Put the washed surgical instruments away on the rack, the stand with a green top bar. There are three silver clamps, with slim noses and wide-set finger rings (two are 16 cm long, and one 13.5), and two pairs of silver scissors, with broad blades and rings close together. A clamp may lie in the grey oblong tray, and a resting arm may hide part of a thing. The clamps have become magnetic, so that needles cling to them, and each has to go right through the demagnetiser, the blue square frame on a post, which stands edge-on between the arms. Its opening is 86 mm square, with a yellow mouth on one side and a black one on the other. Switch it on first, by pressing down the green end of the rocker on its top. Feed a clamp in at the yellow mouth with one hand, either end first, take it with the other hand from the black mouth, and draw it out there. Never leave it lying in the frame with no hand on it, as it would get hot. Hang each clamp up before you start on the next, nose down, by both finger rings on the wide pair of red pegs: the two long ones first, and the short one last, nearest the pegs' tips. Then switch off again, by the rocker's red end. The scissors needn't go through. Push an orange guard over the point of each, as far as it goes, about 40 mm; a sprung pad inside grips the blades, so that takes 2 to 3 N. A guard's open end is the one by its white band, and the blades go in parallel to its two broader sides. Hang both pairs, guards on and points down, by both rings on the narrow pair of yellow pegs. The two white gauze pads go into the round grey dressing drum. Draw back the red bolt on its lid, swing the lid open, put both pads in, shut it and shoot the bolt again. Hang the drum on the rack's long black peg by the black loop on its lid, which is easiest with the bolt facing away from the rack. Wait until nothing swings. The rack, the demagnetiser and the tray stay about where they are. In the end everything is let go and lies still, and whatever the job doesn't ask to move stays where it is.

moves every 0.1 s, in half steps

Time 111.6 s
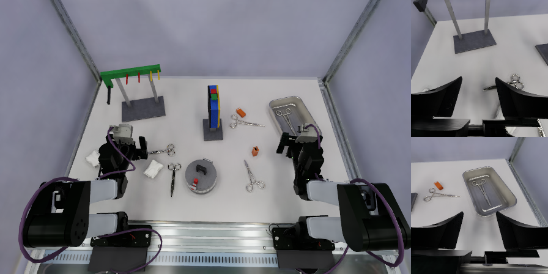C559 R589689368512524596599496489085 L433693367506528596600504493084

R514524485483520508495 L509514488485504500488
R529550471466542518495 L519528476471506500488
R517556467451558528491 L548498482470518502479
R501542473447566535494 L577456498477528502487
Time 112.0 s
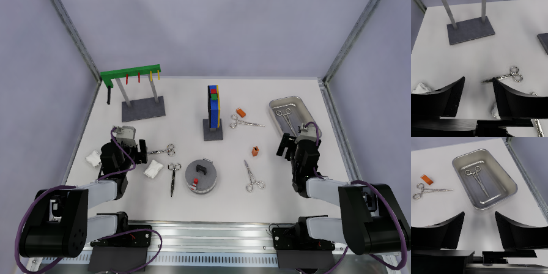C559 R590696366522540589597501476077 L436697364509539592599503488065

R480512490453568543490 L603412526489536501479
R472500495456570546494 L613396535494540500487
R472500495456572546491 L620400531492544500479
R473506493454574546494 L621400527492546500487
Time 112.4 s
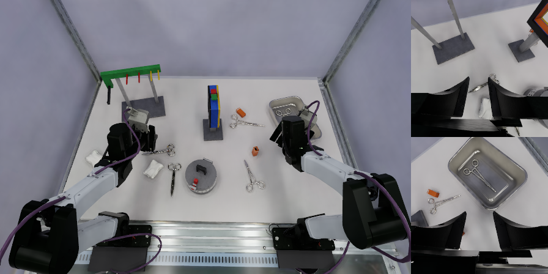C559 R583692372531560573585516450067 L453680370527539588595503469042

R474510491454576546491 L626402524492548500479
R473506493455576544494 L629408523490548499487
R468504495455576544491 L632414520489550501479
R459504497454574546494 L632416518489550501487
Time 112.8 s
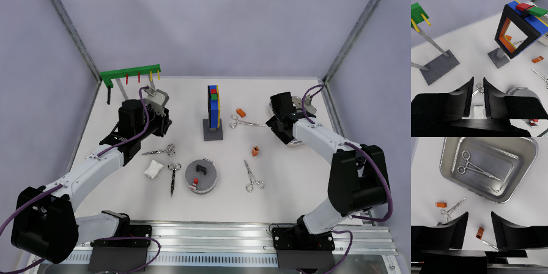C559 R578690378535579550560522423057 L472666375546542578586502449018

R454506496453572549490 L634418518489552501479
R452510493451572551494 L635420516488552499487
R454512494451572551500 L638420517490552499493
R457512499449572550500 L638420517492552498500
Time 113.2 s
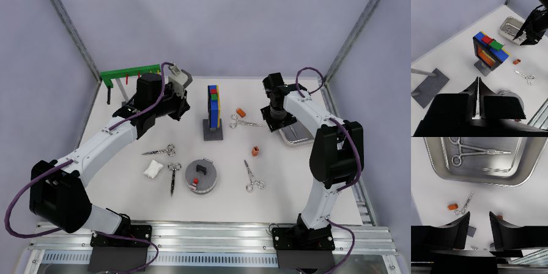C559 R569691385524593527529519406049 L492654381563544564572499431000

R463514506451572549500 L636408527501548496500
R465514515454570547500 L631398538510542492500
R475516532466562542500 L596428528512530493500
R482516545476552535500 L563464513510522492500
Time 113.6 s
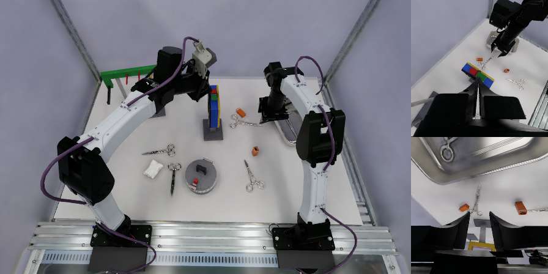C559 R563693395506599510497510401049 L509643389574540554559500419000

R493526531483538524500 L527504493503514497500
R498534514486528515500 L515518490500510500500
R502536484483518508500 L513516491500508500500
R505534474482512503500 L512510493501506498500
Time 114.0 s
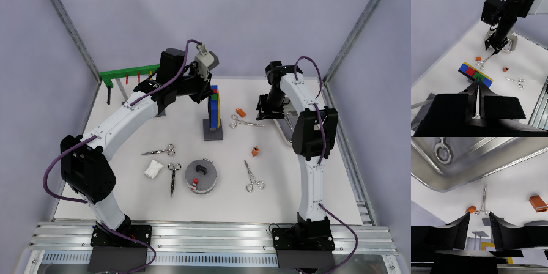C559 R562698400499600506485506401049 L510645388575542552557500418000

R507524475485508500500 L512500495503506497500
R508522477488506499500 L514496495503506497500
R507516481490506499500 L514494495503506497500
R509516482490506499500 L513490497505506497500
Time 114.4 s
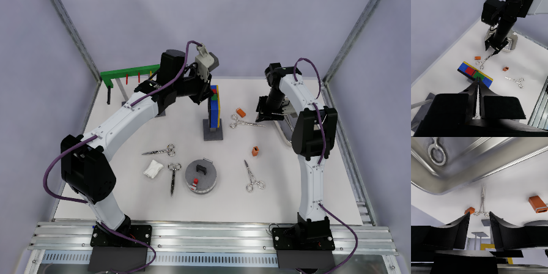C559 R562699399498600505484504401049 L510646388575542551557499418000

R509512484490506499500 L513492497503506497500
R509510484490506499500 L511492499503504497500
R509510484490504499500 L506496500
R507510483490504499500 L504498501
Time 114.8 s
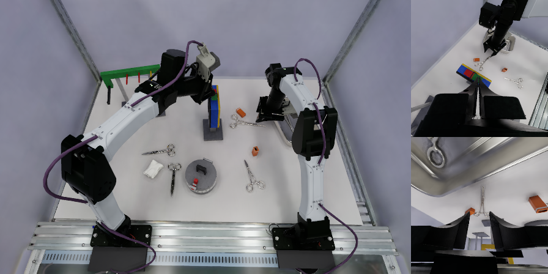C559 R562700399498600503483503402049 L512645387577540550555500417000

R504508485492502498500
R501504488
R500500494
hold
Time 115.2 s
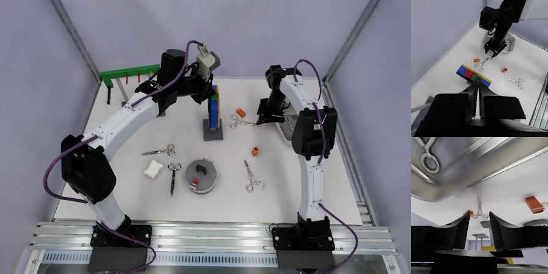C559 R563701397499600500482500402049 L512645387577540550555500416000

R500496500
R499496502
R499496502
R499496502
R499496502
R499496502
R499496502
R499496502
R501496502
R501496502 L501502504502500499500
R501496502 L502504507507500498500
R501496502 L502514507
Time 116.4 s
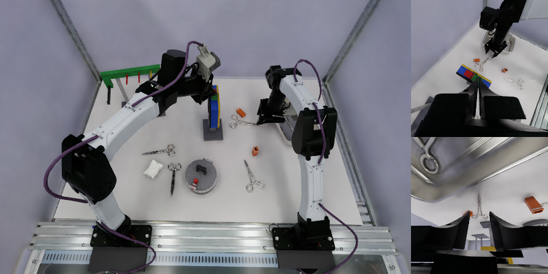C559 R563701396499600500482499402049 L512646388577540550555500416000

R501496502 L503524505502500499500
R501496504 L502528501500500500500
R499496504 L501528498499500502500
R499496504 L501522498
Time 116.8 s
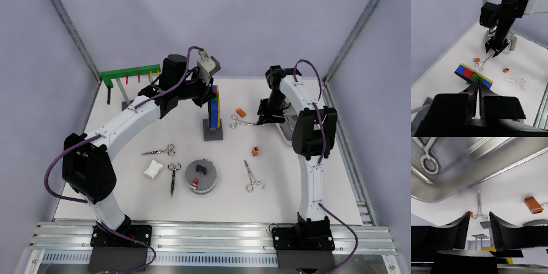C559 R563701396499600499482499402049 L512650388577539551555500416000

R499496504 L499520496
R499496504 L499514498
R499496502 L499512498
R499496502 L497512497
R499496502 L497512497
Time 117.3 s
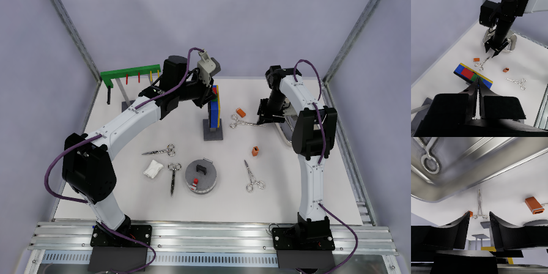C559 R563701397499600500482500402049 L513650388577539550555500416000

R499496502 L497512497
R500496500 L497510497
R499496502 L497508497
R499496502 L497506497
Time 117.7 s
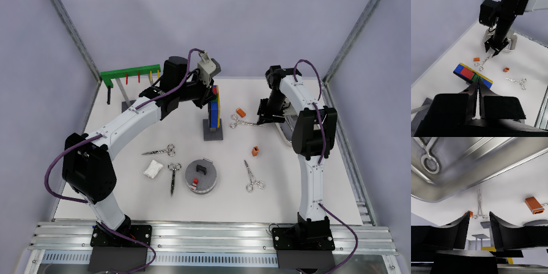C559 R563701397499600500482500402049 L513651388577539550555501416000

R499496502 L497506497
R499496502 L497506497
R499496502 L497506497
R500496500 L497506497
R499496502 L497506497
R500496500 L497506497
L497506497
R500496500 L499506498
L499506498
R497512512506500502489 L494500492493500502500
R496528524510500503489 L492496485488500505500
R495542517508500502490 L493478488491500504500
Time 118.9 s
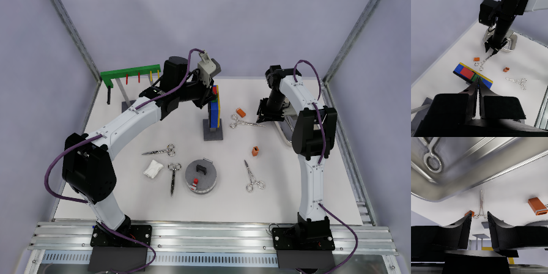C559 R563702398499600503482503402039 L512651387577540550555500416000

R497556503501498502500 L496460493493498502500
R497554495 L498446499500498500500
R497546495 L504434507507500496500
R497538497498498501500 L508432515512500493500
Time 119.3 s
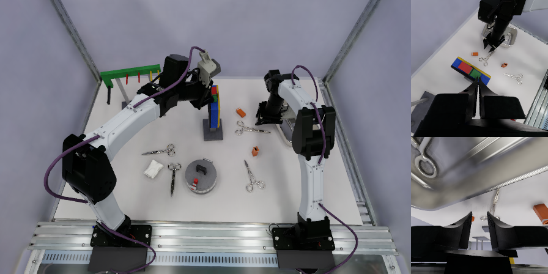C559 R563707399499600503482503402037 L511651385574547548555497417000

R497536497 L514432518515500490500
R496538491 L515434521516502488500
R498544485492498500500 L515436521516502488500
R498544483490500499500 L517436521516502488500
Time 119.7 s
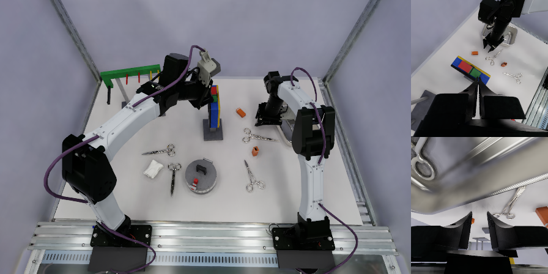C559 R563709399499600504482504402037 L510651385574548548556497417000

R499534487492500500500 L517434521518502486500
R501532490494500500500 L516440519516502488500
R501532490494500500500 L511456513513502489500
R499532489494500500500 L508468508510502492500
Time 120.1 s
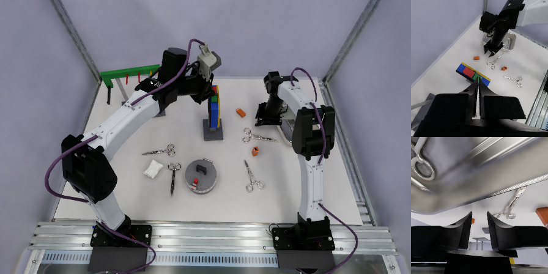C559 R563709399499600504482504402037 L512645387575543550556500417000

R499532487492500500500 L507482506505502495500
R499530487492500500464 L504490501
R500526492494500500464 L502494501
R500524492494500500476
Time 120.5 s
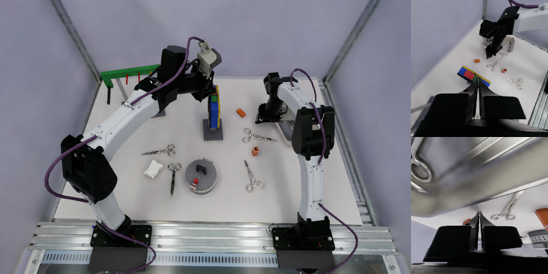C559 R563710398499600503482503402000 L512642387576540550555501416000

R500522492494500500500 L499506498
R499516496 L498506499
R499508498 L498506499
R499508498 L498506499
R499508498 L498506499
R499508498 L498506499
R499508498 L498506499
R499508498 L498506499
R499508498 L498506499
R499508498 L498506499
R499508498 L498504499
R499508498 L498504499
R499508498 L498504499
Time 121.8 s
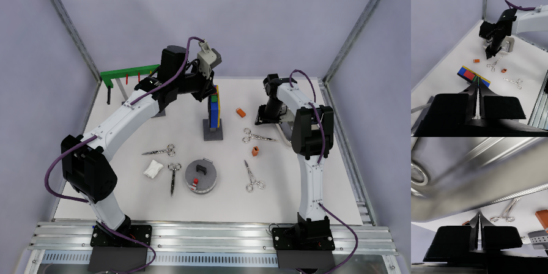C559 R563712398499600502482501402000 L513642387577540550555501416000

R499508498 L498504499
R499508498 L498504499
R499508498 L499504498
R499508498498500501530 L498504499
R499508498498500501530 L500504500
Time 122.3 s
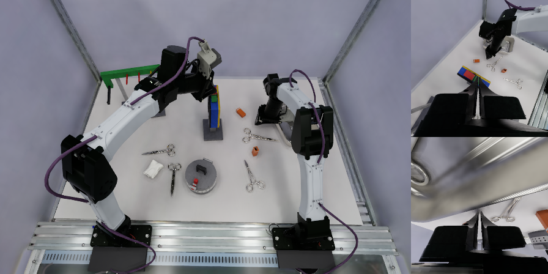C559 R563712399499600503481502402016 L513642387577540550555501416000

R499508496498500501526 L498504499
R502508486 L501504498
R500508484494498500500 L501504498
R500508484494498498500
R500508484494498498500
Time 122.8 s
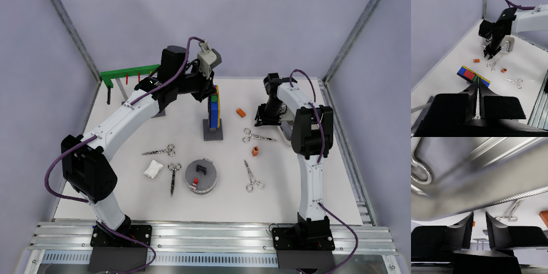C559 R563712399498600504481503402030 L512642387577540550555500416000

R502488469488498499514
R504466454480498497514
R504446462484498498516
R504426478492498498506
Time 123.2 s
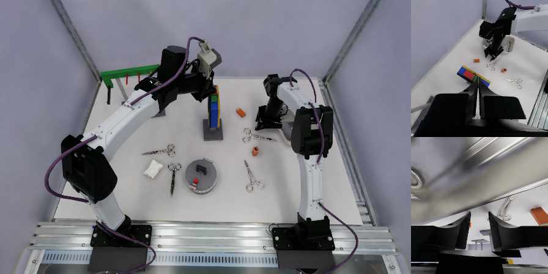C559 R563711395499600495481495402046 L512642387577540550555500416000

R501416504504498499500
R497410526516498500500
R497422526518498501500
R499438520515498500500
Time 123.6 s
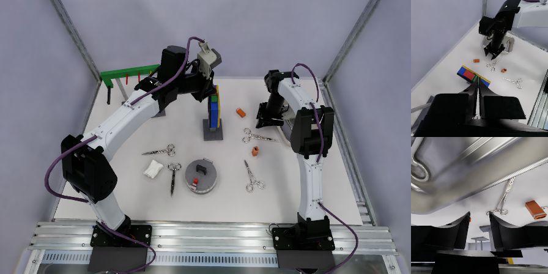C559 R563707395499600495481495402048 L512642387577540550555500416000

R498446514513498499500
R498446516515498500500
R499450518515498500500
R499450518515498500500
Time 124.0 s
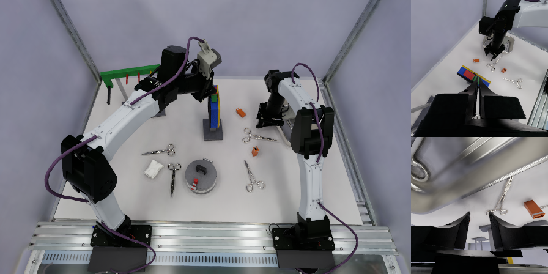C559 R563706395499600495481494402048 L512642387577540550555500416000

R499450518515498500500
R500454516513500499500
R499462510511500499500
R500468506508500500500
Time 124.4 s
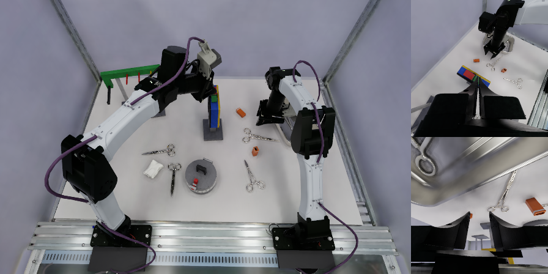C559 R563702397498600498482498402048 L512643387576541550555500416000

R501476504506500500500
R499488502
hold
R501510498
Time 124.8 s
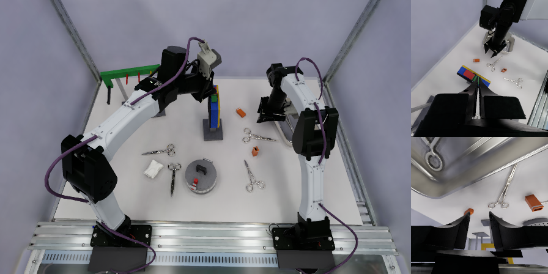C559 R563699397498600501482501402048 L512643387576541550555500416000

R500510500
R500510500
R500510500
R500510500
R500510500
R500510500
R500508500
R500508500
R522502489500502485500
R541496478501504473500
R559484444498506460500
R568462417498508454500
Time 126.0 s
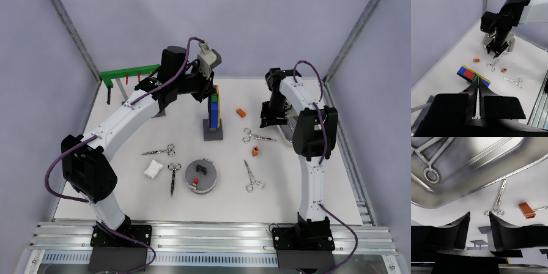C559 R568702391510599495482497402048 L512643387576541550555500416000

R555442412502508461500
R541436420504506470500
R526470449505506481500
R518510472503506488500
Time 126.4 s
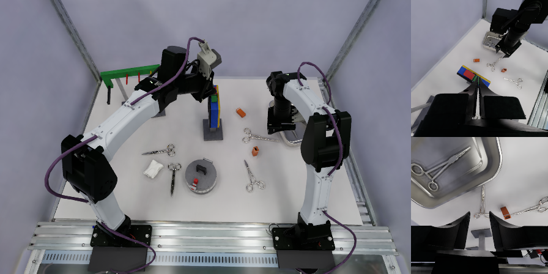C559 R572695381522597496481501402048 L512643387576541550555500416000

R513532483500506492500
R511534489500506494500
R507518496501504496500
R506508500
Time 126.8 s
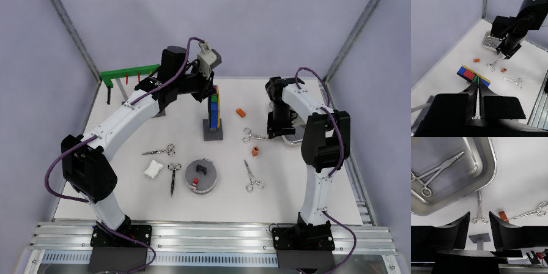C559 R573699378525597494481499402048 L512643387576541550555500416000

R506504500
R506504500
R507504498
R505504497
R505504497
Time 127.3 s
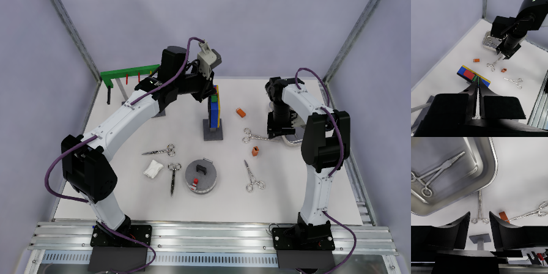C559 R574699378525597494480499402048 L512643387576541550555500416000

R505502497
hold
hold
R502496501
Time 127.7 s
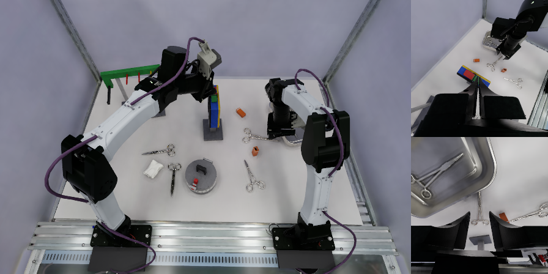C559 R574700378526596494479499402048 L512643387576541550555500416000

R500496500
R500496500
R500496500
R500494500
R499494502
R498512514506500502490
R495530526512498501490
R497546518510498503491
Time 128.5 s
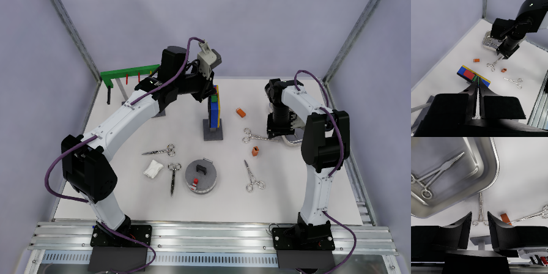C559 R574702379525597496479501402039 L512643387576541550555500416000

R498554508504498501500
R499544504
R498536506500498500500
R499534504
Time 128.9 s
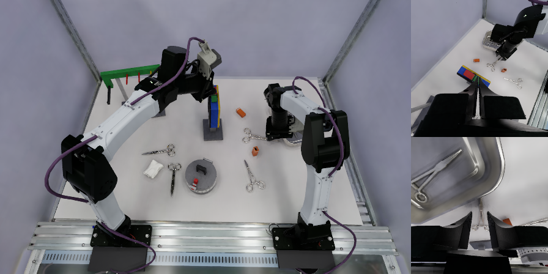C559 R574707379525597497479503402038 L512643387576541550555500416000

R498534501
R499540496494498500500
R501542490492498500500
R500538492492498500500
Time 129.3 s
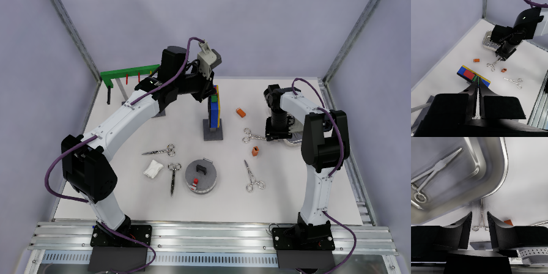C559 R574708379525597498479504402038 L512643387576541550555500416000

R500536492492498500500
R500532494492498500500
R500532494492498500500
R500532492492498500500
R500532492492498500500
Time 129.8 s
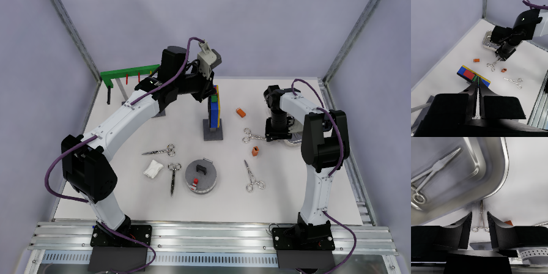C559 R574709379525597498479503402038 L512643387576541550555500416000

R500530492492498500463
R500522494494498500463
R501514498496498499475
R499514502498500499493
